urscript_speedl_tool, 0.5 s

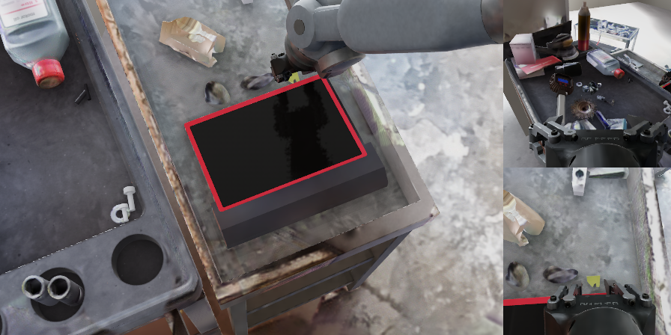R 67 1036 512, -8 97 24, 94 0 33, 35. L -462 691 130, 19 59 78, 98 -5 -20, 102. Camera 865, 0 95 32, 100 0 0

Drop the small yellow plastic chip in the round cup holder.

speedl(in_tool([-0.002, -0.001, 0.009, 0.00, 0.00, 0.00]), a=5) # right
rq_move(170) # right
speedl(in_tool([0.000, 0.000, 0.000, 0.00, 0.00, 0.00]), a=5) # left
rq_move(0) # left
